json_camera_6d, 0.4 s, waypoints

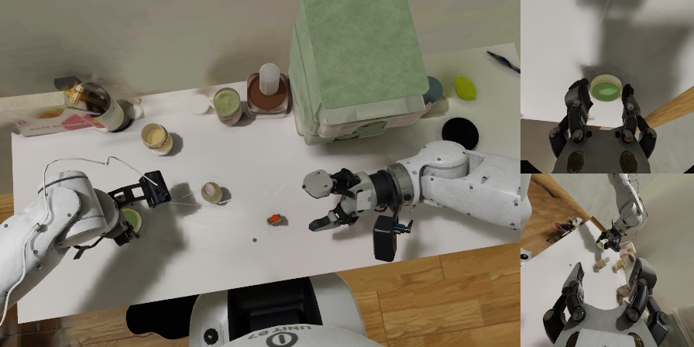R 85 61 660, -96 26 -5, -19 -80 -56, 86. L -287 104 815, 0 20 98, 44 88 -18, 58. Camera 842, 0 -19 -98
{"right": {"position": [0.085, 0.061, 0.660], "rotation": [0.185, 0.533, -0.825, -0.189, -0.805, -0.563], "gripper": 0.086}, "left": {"position": [-0.287, 0.104, 0.815], "rotation": [0.900, -0.428, 0.084, 0.436, 0.881, -0.184], "gripper": 0.058}}

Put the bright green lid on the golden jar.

{"right": {"position": [0.041, 0.074, 0.655], "rotation": [0.190, 0.531, -0.826, -0.188, -0.806, -0.561], "gripper": 0.086}, "left": {"position": [-0.219, 0.078, 0.775], "rotation": [0.763, -0.629, -0.152, 0.583, 0.770, -0.260], "gripper": 0.017}}
